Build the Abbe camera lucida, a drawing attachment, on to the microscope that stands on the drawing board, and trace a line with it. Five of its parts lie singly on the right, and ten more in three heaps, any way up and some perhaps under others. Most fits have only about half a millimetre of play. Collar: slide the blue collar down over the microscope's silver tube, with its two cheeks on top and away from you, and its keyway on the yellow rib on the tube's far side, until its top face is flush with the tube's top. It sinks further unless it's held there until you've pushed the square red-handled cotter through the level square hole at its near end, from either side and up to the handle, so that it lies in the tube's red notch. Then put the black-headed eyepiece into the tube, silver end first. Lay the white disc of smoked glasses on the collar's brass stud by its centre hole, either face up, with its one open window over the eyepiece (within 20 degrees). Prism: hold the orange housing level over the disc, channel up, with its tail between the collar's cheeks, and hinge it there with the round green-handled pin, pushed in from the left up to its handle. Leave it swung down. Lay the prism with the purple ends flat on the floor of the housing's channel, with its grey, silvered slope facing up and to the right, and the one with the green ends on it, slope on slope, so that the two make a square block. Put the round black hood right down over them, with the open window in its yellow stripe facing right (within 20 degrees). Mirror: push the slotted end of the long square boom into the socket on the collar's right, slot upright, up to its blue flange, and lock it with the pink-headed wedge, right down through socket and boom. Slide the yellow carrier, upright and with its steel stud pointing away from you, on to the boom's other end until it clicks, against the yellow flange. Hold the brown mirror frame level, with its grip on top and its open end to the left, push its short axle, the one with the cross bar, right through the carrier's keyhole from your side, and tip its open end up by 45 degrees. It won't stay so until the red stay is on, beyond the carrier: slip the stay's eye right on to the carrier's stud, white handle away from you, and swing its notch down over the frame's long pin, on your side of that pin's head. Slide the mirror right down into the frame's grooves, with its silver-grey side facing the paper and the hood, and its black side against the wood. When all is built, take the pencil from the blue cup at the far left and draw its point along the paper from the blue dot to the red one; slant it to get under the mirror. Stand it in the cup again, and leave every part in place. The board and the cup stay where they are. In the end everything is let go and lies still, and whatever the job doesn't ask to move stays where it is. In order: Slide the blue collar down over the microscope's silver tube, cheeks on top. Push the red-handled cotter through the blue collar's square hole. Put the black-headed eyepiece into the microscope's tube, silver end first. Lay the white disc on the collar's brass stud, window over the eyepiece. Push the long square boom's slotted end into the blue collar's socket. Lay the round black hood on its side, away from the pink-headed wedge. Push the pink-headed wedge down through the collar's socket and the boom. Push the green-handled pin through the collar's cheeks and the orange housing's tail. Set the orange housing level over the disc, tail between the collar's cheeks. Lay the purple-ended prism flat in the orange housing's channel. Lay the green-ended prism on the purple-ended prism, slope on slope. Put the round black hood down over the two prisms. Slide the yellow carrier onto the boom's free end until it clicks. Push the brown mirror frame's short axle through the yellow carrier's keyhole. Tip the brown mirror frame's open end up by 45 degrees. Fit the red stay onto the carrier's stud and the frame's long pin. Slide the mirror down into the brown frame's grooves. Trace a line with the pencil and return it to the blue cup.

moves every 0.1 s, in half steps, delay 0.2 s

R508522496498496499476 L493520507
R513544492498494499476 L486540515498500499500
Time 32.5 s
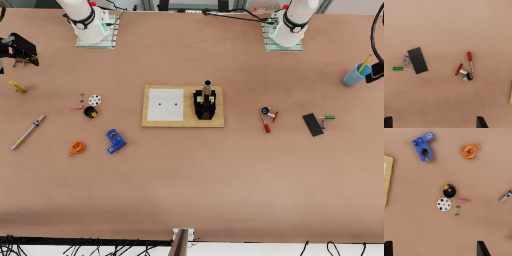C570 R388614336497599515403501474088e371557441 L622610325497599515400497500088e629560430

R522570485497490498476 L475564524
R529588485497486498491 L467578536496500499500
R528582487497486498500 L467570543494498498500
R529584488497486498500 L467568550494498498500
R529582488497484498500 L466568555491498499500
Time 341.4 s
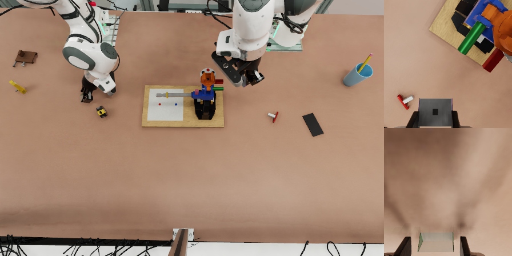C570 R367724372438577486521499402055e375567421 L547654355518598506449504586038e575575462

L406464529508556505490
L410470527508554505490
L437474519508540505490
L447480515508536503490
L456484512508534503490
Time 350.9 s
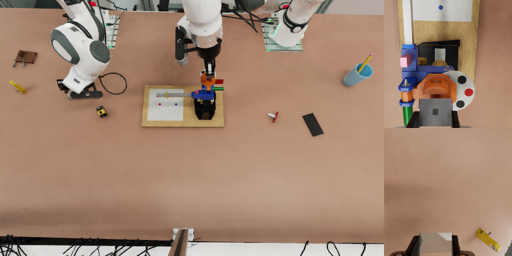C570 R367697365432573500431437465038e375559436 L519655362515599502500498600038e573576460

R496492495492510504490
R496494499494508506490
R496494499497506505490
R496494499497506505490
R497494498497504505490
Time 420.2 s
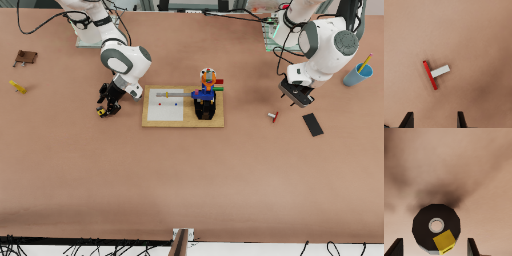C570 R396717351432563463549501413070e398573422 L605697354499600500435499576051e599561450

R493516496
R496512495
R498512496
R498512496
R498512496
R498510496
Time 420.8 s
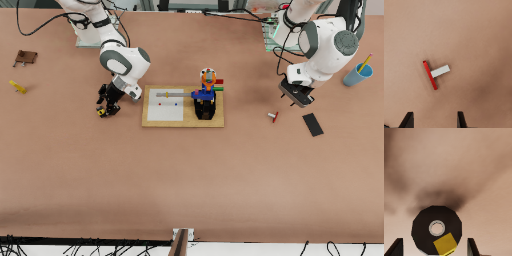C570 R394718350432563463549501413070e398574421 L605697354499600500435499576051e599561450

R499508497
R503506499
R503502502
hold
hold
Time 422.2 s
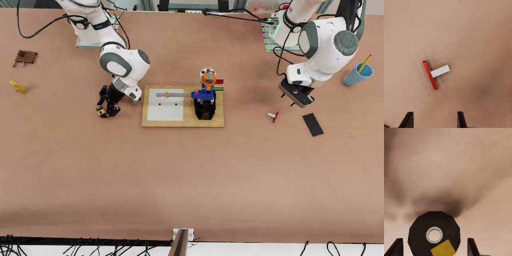C570 R394720350433564463548499412070e398575420 L605697354499600500435499576051e599561450

R498498503500500500460
R498498503500500500460
R498498503500500500460
R498498503500500500460
R498498503
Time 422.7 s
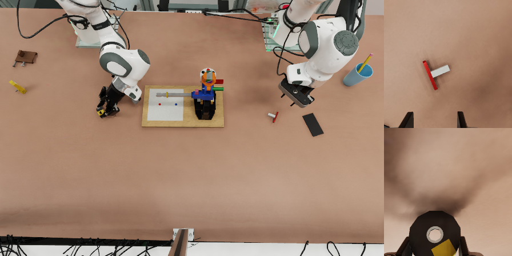C570 R394720349433564463548499412053e398574420 L605697354499600500435499576051e599561450

R498498503
R498498503
R498498503
hold
hold
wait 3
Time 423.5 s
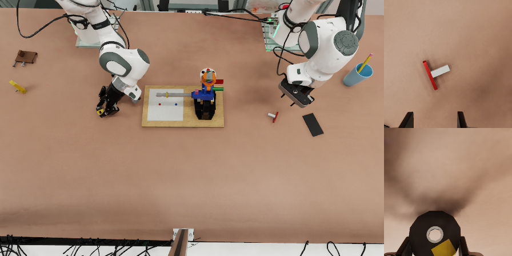C570 R394719350433564463548499412053e398574420 L605697354499600500435499576051e599561450

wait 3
R501492498
R501484498
R502468501
R501454503
R506434513502502497490
R512420522504504493490
R530412546507510483490
R549408563507514476490
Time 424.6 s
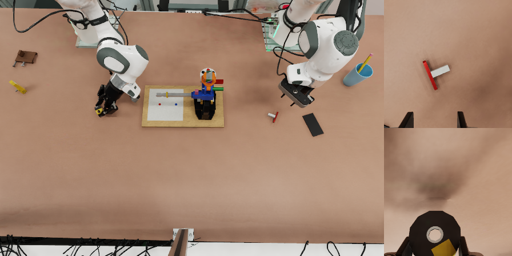C570 R395713349434564461548496412053e395570424 L605697354499600500435499576051e599561450

R570408575506518466490
R584410579505520460490
R596412573505522456490
R606414565505522453490
R614418556505522453490
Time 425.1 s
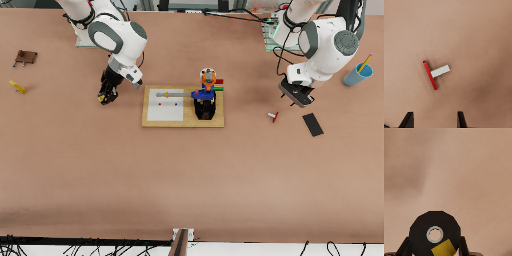C570 R406697358443575467537488408053e386560439 L605697354499600500435499576051e599561450

R621420549504520450490
R626424542504520450490
R632424536504520450490
R637424528505520453490
R643424522505522453490
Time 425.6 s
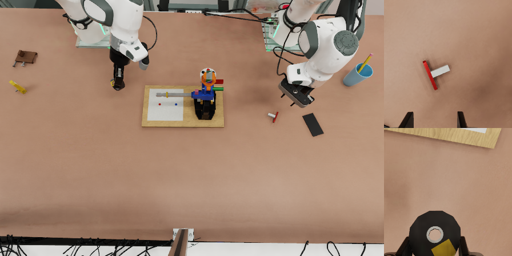C570 R425681367464589474517479404053e378555453 L605697354499600500435499576051e599561450

R636432515505520456490
R627442511503518459490
R617450508503518463490
R613454507504518464490
R614454508504518464490
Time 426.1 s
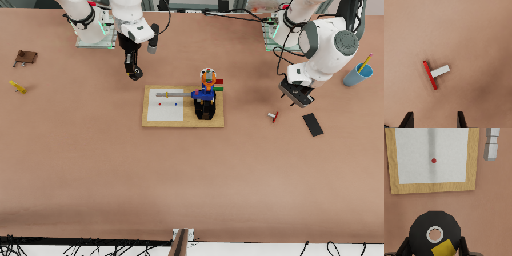C570 R446668370486596476500475403053e374554459 L605697354499600500435499576051e599561450

R615454507506516466490
R617454505504516464490
R619456502504516464490
R619460502506516466490
R621464498507516464490
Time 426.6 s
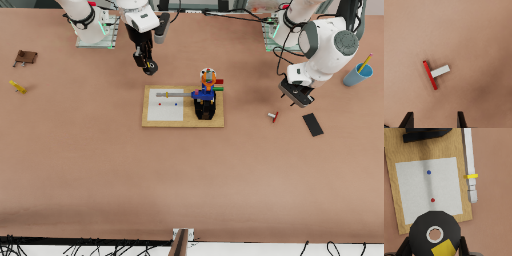C570 R462660370504597475485476404053e375554459 L605697354499600500435499576051e599561450

R626468494507516464490
R628472491507516464490
R630478488509516465490
R632482484509516465490
R632484481508516467490
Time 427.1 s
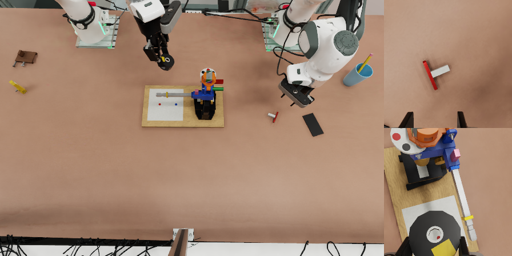C570 R479652370521594473471479407053e376554458 L605697354499600500435499576051e599561450

R634488478506516466490
R635492476507516464490
R629494475509516465490
R623502473508516467490
R614506472507514471490
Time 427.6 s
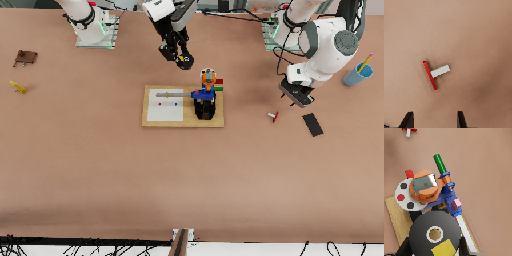C570 R497648367537588469458486410053e382556453 L605697354499600500435499576051e599561450

R605510476508512474490
R581510482508508481490
R569516483505506484490
R560518485506506487490
R554518487505504489490
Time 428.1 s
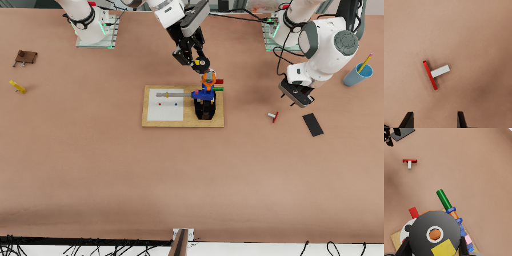C570 R510648363547582467450493414053e388558447 L605697354499600500435499576051e599561450

R547522490505504492490
R542522491504502493490
R536522493504502493490
R534522491503502495490
R530524494503502495490
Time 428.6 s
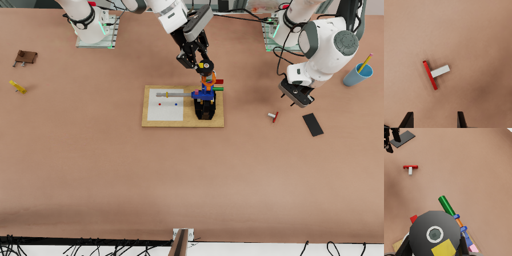C570 R513651362550580466448496414053e391560445 L605697354499600500435499576051e599561450

R529520493
R528520494
R525520495
R525516495
R523514494
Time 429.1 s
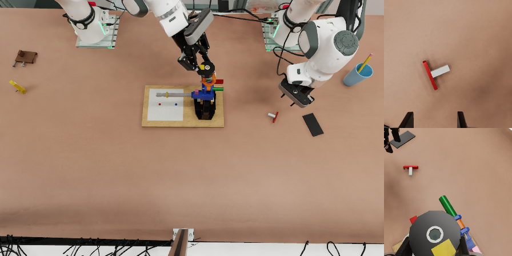C570 R514653362550580467448497415053e392561444 L605697354499600500435499576051e599561450

R523512494
R522510495
R522510495
R522510495
R522510495
R519506493
R514502493
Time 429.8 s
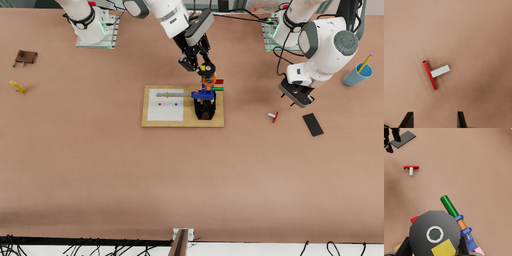C570 R515655362551580467448498415053e393561443 L605697354499600500435499576051e599561450

R507498493
R502496497
R498496499
R496498502
R495498504
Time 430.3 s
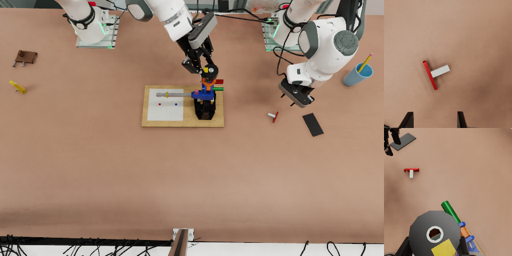C570 R518655361551579467448498415053e395562441 L605697354499600500435499576051e599561450

R495500504
R495500504
R495500504
R495500504
R495500504
R495500504
R495500504
R495502504
R495504504
R495506504
R495506504
R495506504501500503490
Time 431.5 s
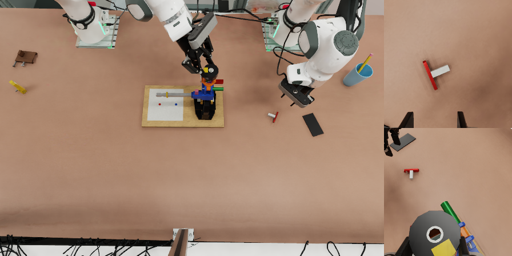C570 R518655361551579467447499415053e395562441 L605697354499600500435499576051e599561450

R496506502
R496506502
R497506501
R497508501
R498510499
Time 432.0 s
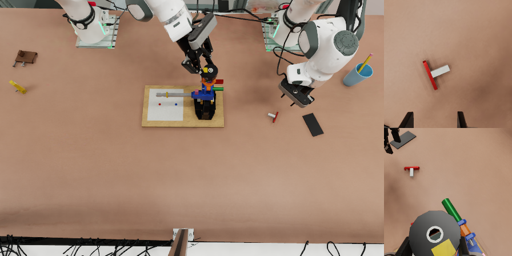C570 R517656362551580467448499415053e395562441 L605697354499600500435499576051e599561450

R498512499
R498514499
R499514497
R501514496
R503514495
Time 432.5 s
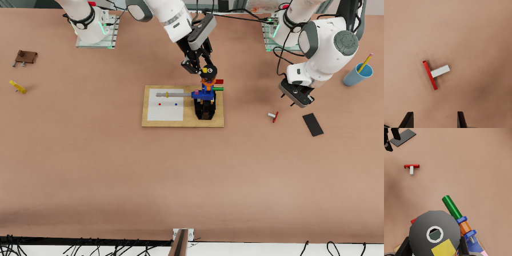C570 R517657362550580468448499415053e395562441 L605697354499600500435499576051e599561450

R503514495
R503514495
R503514495
R503514495
R503512495
R501512496
R499512497
R499510497
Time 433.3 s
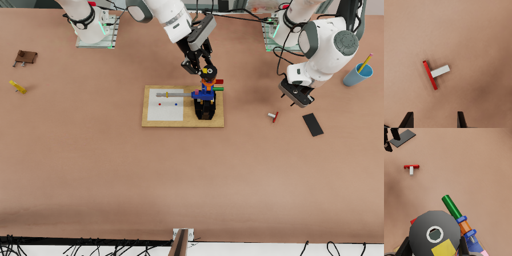C570 R517658362551580467447499415053e396563441 L605697354499600500435499576051e599561450

R498506499
hold
R503486499
R503484499
R503484499
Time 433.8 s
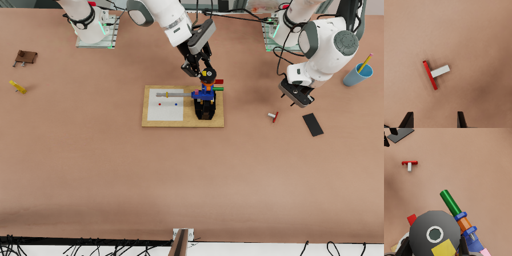C570 R516661362550580468447498415053e397563440 L605697354499600500435499576051e599561450

R503486499
R502492501
R502500501
R501508503
R501514503
R499518502
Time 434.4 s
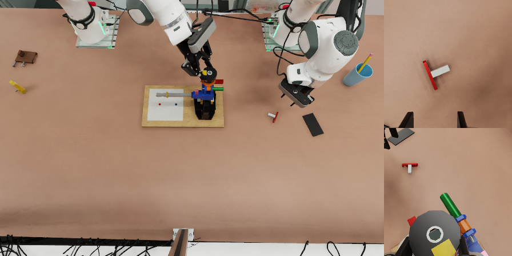C570 R517660361550580467447498415053e396563440 L605697354499600500435499576051e599561450

R499522502
R499526502
R499528502
R500526500
R500524500
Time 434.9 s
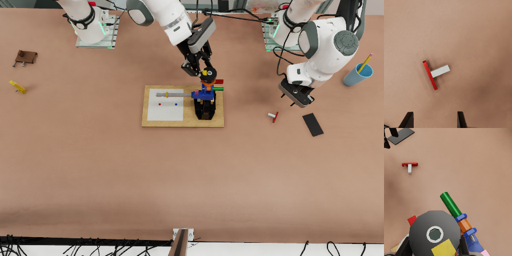C570 R517661362550580467447498415053e397563440 L605697354499600500435499576051e599561450

R500520500
R498518499
R498516499
R498516499
R498514499
R498512499
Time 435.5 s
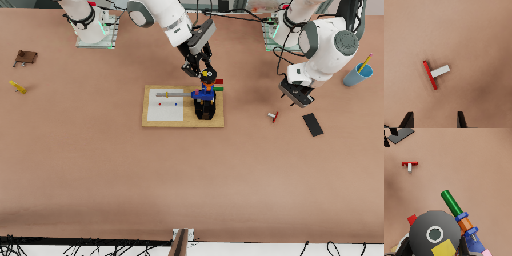C570 R517662362550580467447498415053e397564440 L605697354499600500435499576051e599561450

R500506500
hold
hold
hold
R497500501501500503514
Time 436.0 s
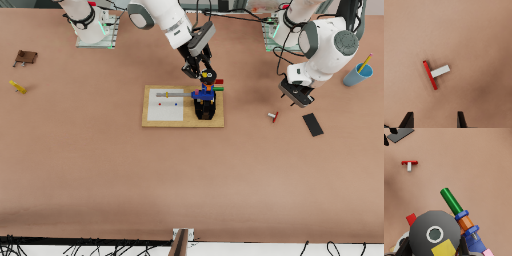C570 R517664362551580467447498415053e398564439 L605697354499600500435499576051e599561450

R497500501501500503512
R497500501501500503512
R497500501502500501509
hold
hold
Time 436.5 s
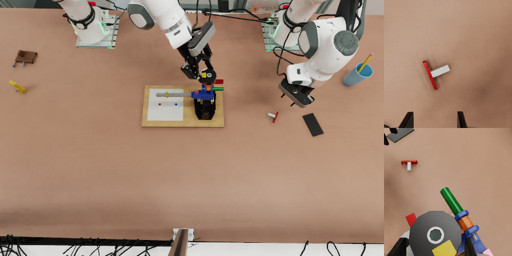C570 R517664362550580467448498415065e398564439 L605697354499600500435499576051e599561450

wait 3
R500496500
R500496500
R496488502
R491480506
R479464510
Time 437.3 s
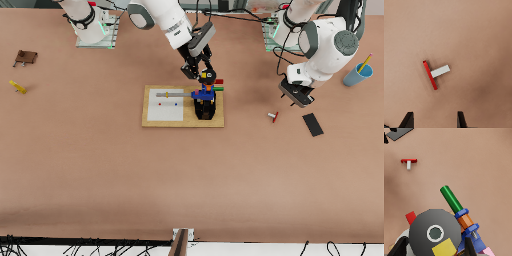C570 R517664362550580467447498415065e397564439 L605697354499600500435499576051e599561450

R467452514
R443438510499500502475
R423432504499498502475
R409438493497498501475
R401446483497498501489
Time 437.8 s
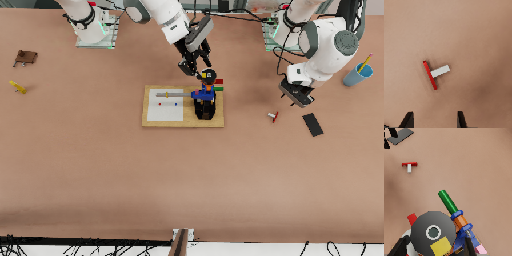C570 R514658362550580467447499415057e394562442 L605697354499600500435499576051e599561450

R406458479
R407468477
R407470477499500502500
R406472476
R402472478
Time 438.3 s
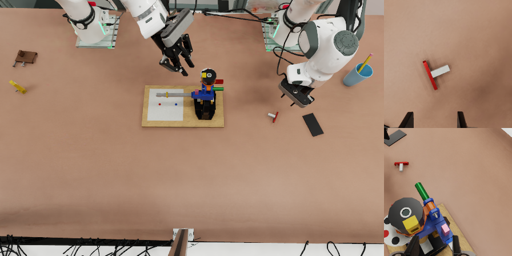C570 R498648356550580467447499415039e384557449 L605697354499600500435499576051e599561450

R398474481497502501500
R394474483
R421482493
R419484499
R416486500
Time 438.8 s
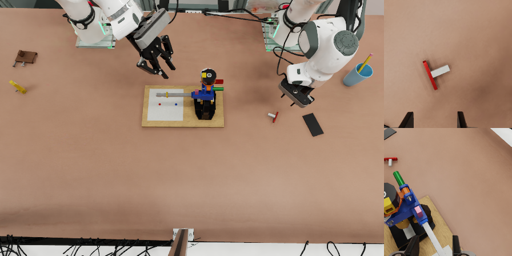C570 R482643351549580466445498416039e377555455 L605697354499600500435499576051e599561450

R403486498
R422488499
R418486504499500497500
R415486506
R403488506
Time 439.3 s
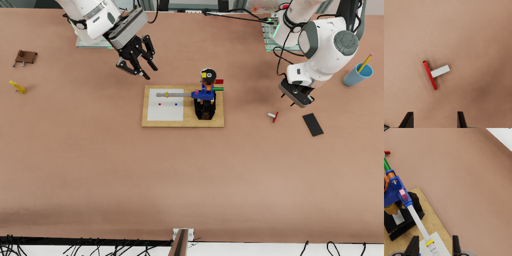C570 R468641349549580466445498416039e371554461 L605697354499600500435499576051e599561450

R423490507
R423490512497500498500
R419490514
R406492515
R425492513499500497500
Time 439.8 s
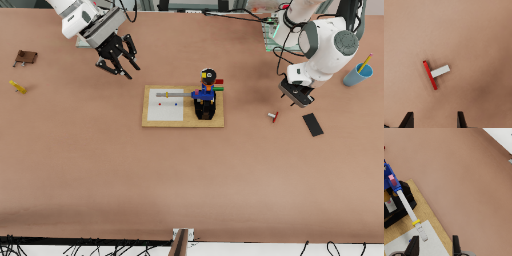C570 R454639348549580465444498417039e365554467 L605697354499600500435499576051e599561450

R421492515
R417492517
R404494516498500496500
R422494513
R420496517e468512553
